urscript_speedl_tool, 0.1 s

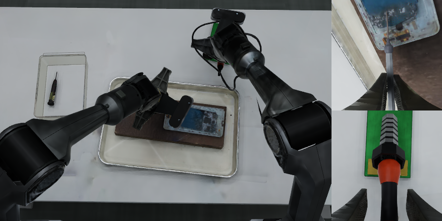R 150 812 469, 9 91 40, 98 0 -22, 43. L -24 831 335, 11 95 30, -47 32 -82, 7. Camera 904, 0 94 35, 100 0 0

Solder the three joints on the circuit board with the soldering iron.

speedl(in_tool([-0.001, 0.001, -0.004, 0.00, 0.00, 0.00]), a=5) # right
rq_move(162) # right
speedl(in_tool([0.000, 0.000, 0.000, 0.00, 0.00, 0.00]), a=5) # left
rq_move(255) # left
